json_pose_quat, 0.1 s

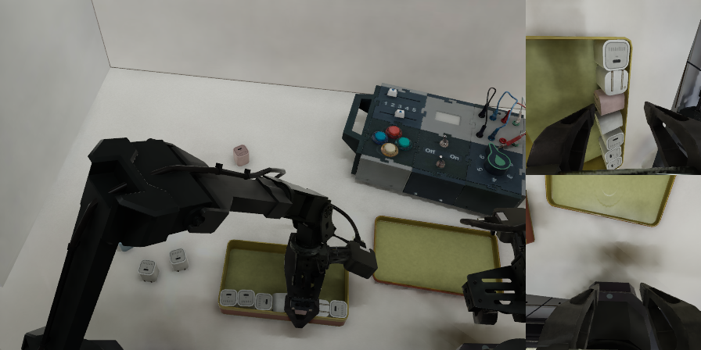R 106 -297 143, 0 0 -100, 1 -100 0, 52. L 156 -14 42, -41 6 -91, -91 8 41, 64. Camera -110 44 820, 57 0 -82, 0 -100 0
{"right": {"position": [0.106, -0.297, 0.143], "rotation": [0.002, 1.000, 0.005, -0.002], "gripper": 0.052}, "left": {"position": [0.156, -0.014, 0.042], "rotation": [0.134, 0.657, -0.724, -0.160], "gripper": 0.064}}

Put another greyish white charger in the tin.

{"right": {"rotation": [0.001, 1.000, 0.004, -0.001]}, "left": {"position": [0.162, -0.014, 0.076], "rotation": [0.136, 0.657, -0.726, -0.151], "gripper": 0.065}}
